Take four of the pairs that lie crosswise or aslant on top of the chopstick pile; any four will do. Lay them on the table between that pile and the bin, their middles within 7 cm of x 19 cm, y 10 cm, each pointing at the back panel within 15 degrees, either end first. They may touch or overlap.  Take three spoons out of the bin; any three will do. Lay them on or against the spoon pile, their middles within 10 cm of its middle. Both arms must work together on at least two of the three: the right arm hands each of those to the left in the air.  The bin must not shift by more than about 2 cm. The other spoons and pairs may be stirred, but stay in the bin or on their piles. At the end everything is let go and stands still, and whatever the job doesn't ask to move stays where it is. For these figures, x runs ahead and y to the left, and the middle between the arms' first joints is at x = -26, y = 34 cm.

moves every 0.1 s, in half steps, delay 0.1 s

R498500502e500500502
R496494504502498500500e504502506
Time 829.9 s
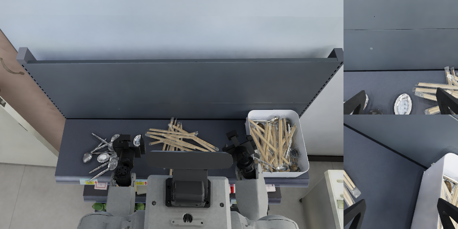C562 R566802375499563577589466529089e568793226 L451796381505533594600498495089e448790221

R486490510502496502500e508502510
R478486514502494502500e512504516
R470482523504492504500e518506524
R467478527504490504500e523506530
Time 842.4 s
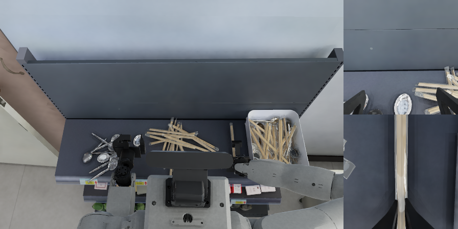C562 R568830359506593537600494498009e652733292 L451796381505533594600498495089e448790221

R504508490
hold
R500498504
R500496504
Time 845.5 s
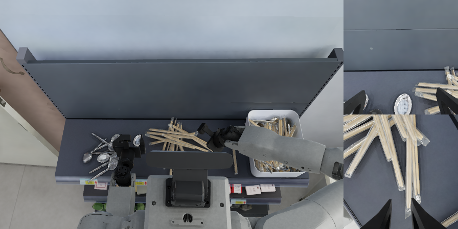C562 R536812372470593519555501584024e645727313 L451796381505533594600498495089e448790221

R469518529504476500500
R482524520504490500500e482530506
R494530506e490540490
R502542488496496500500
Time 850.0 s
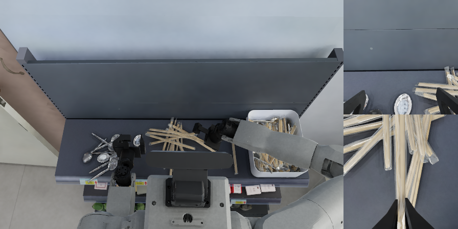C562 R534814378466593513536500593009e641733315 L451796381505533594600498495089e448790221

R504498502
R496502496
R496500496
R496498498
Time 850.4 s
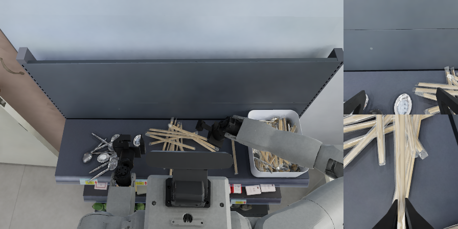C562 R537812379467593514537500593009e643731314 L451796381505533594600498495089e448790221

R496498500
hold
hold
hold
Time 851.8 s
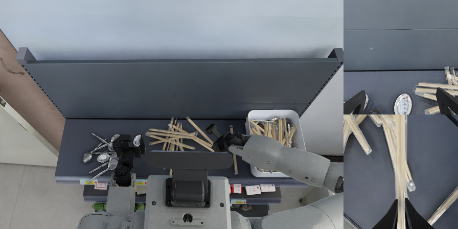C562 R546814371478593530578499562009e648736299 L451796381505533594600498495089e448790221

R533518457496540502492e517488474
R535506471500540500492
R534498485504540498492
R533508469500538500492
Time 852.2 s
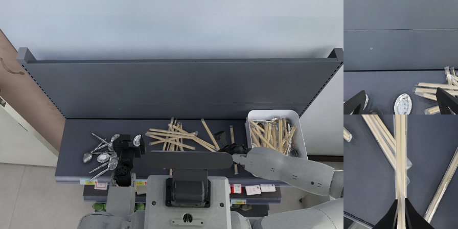C562 R552817364487593535593499537009e651735293 L451796381505533594600498495089e448790221

R531516459498538502492
R537522461498540500492
R539524467500540498492
R530530479500524500492
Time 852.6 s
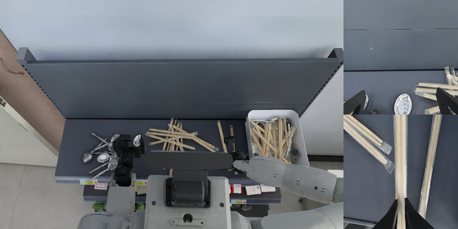C562 R559820357496593536599500510009e652736289 L451796381505533594600498495089e448790221

R526528495502516500492e504490502
R522522508504510498492e502496500
R520524502
R512514508502504500492
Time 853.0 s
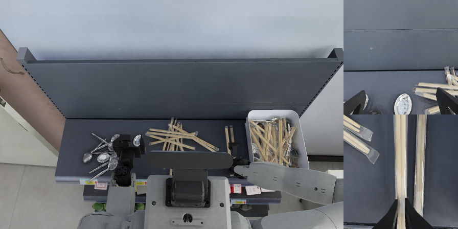C562 R563826354500593536600500501009e653735289 L451796381505533594600498495089e448790221

R510514502
R508516498
R508514498500502500492
R510514500502504500492
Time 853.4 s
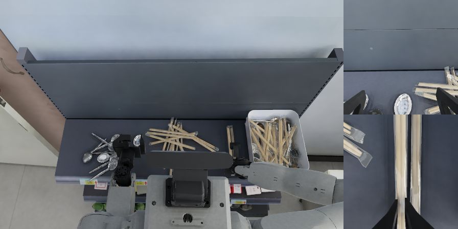C562 R564828355500593536600500499009e653735288 L451796381505533594600498495089e448790221

R508514500
R506510498
R504504500
hold
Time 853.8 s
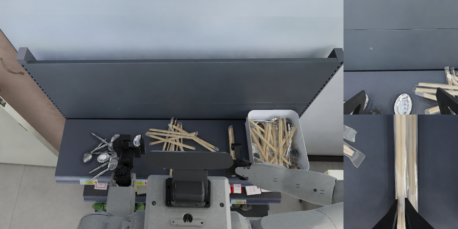C562 R565830354501593537600500497009e653735288 L451796381505533594600498495089e448790221

hold
R502500500500500500514
R500500500500500500510
R500500500500500498508
hold
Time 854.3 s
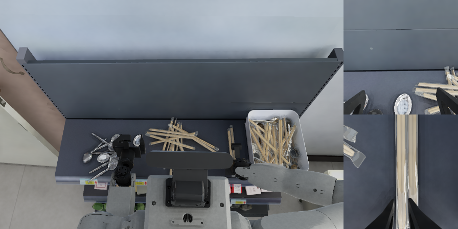C562 R565830354501593537600500497017e653735288 L451796381505533594600498495089e448790221

hold
hold
R494456500
R488414502500496500500
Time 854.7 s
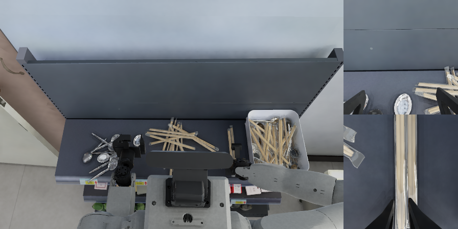C562 R566830354502593536600499497017e653735288 L451796381505533594600498495089e448790221

R460410515500480504508
R451416537504468502508e499478532
R445448539504464500505
R443478531502462500500
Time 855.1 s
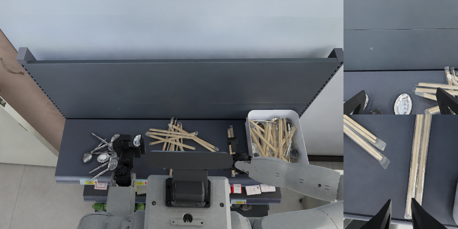C562 R560816357497593536599499511025e654731291 L451796381505533594600498495089e448790221

R434492523500462502500
R439494525500462500500
R443492529500462500500
R443488533502464500500e473520539
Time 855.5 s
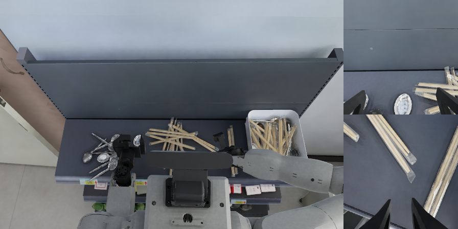C562 R548814361486593533592500538025e650733299 L451796381505533594600498495089e448790221

R441488531502464500500e471518541
R438494523500462500500
R440498519498462500500
R443488531500464500500
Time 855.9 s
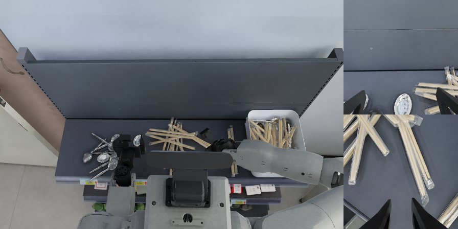C562 R536814366477593528579501562025e645735307 L451796381505533594600498495089e448790221

R443486535502464498500
R441484535502462498500
R439488529502462500500
R441488531502464500500
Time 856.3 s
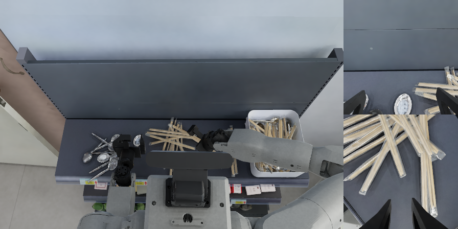C562 R525812371471593521560501580025e638734318 L451796381505533594600498495089e448790221

R443498533502464500500
R445506533502464500500
R465504525504478500500
R480512516504492500500
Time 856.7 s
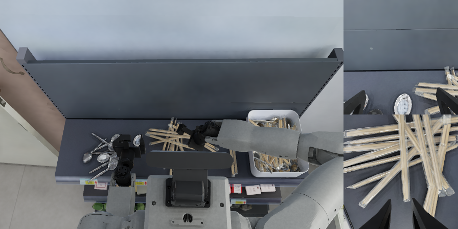C562 R515814376467593513538501593025e631731329 L451796381505533594600498495089e448790221

R488522506
R498534500498498498500e492532490
R498534496e492536486
R498530492498498500500
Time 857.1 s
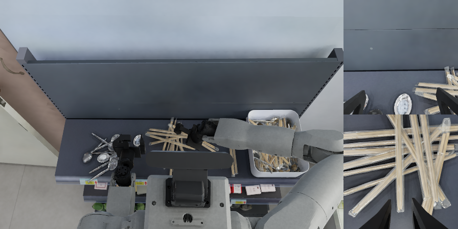C562 R513817378466593514535499594025e628733331 L451796381505533594600498495089e448790221

R498522492
R494510502
R494510504e494522492
R494512500e494526490
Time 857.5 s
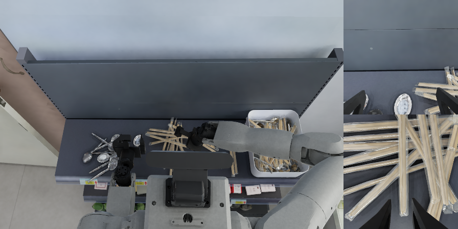C562 R514821378466593513534499594025e627736330 L451796381505533594600498495089e448790221

R496514494
R500516488
R498508496
R496504500
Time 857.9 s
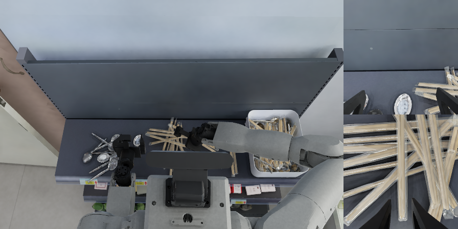C562 R513823378466593513535499594025e627738328 L451796381505533594600498495089e448790221

hold
hold
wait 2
R502514498
R506528498498500500500
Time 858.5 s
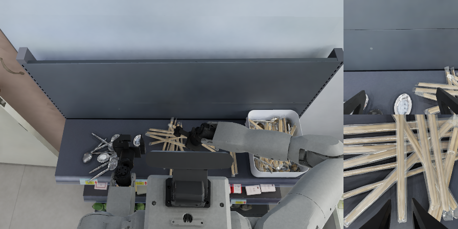C562 R513823378466593513534499594025e626739329 L451796381505533594600498495089e448790221

R508532496
R504530496
R498524498e496526486
R496522500e494530484
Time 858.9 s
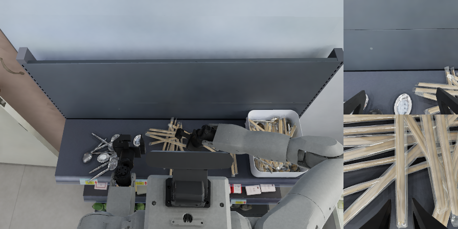C562 R514829378466593513534500594025e626741328 L451796381505533594600498495089e448790221

R498520494
R500518490
R500506498500500500487
R500502500500500502487
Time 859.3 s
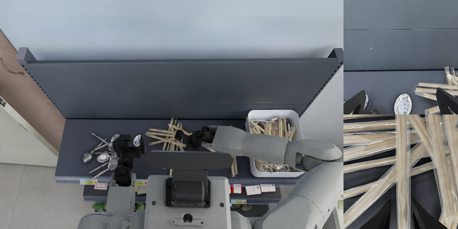C562 R514832377466593512535500594022e625744326 L451796381505533594600498495089e448790221

R500500500500500500493
hold
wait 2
R500500500500500500495
R500500500500500500495
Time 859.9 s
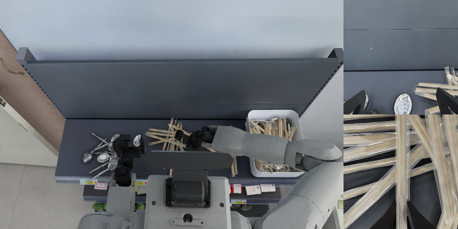C562 R514832377466593512534500594011e625744326 L451796381505533594600498495089e448790221

hold
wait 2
R500482500500500500491
R502466500500500500491
R514444500500500500492
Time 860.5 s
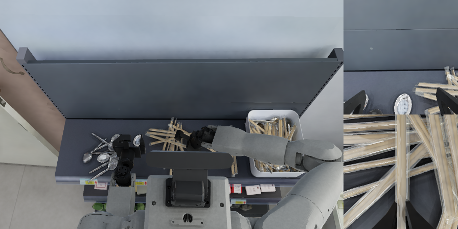C562 R513831377466593512534501594009e626743326 L451796381505533594600498495089e448790221

R524424505
R544414513
R550414511
R534446505
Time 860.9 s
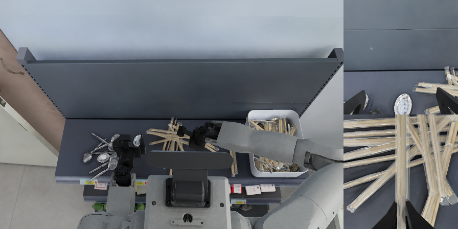C562 R517818376466593512533501594009e631738325 L451796381505533594600498495089e448790221

R514480504
R506500500
R498504494
R498502496
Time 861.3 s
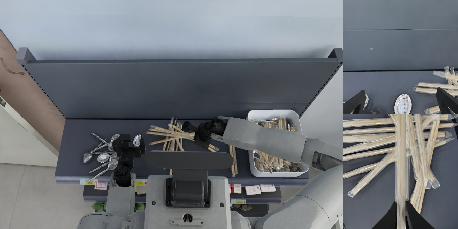C562 R522812378466593513535499594009e635734323 L451796381505533594600498495089e448790221

hold
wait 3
R516502490500514500492
R532506479500530500492
R539514463496536502492
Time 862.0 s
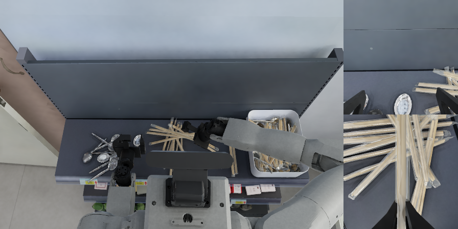C562 R521811378466593516541499591009e635735321 L451796381505533594600498495089e448790221

R553524459494538500492e535508447
R549522461496536498492e531494459
R543506475500536500492
R538494487504536502492
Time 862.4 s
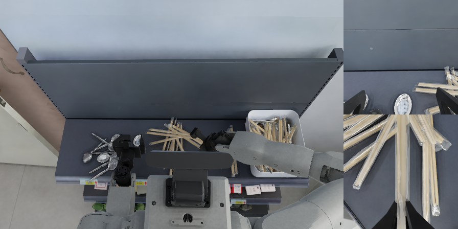C562 R530816370472594521563501577009e641739311 L451796381505533594600498495089e448790221

R541508475500536500492e525492465
R543518461498536500492e525486467
R541510469500536500492
R542498485502538500492
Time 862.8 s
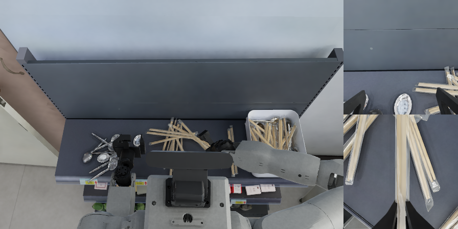C562 R538818365479594528581501558009e645738304 L451796381505533594600498495089e448790221

R544504479500538500492
R543508473500536502492
R543510469500536500492
R545512471500538500492
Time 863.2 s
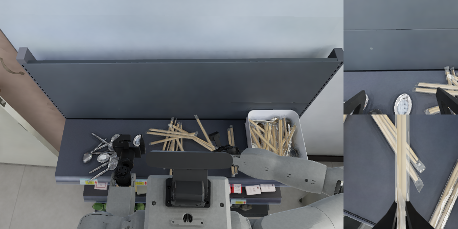C562 R546818361487593534594500534009e648738298 L451796381505533594600498495089e448790221

R541508473500538500492
R545514473500536500492
R548518479500534500492
R536502503506526500492
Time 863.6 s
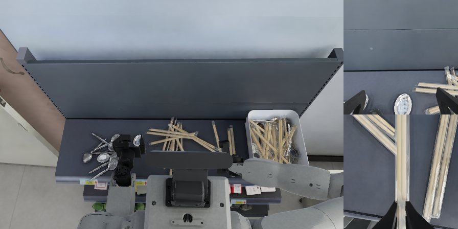C562 R553823353496594533599500512009e650736295 L451796381505533594600498495089e448790221

R532508515506520500492e507460526
R530518513506516500492e504484506
R522520512504508498492
R514522502
